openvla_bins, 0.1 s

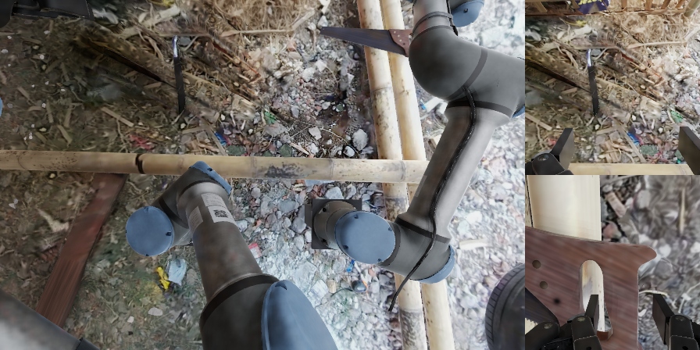R 691 -601 963, 10 6 99, 99 -13 -9, 48. L -314 -255 358, 3 -42 90, 100 2 -2, 87. Camera 1128, -2 -8 -100

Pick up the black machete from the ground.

128 128 129 128 128 128 137 128 128 128 128 128 128 254
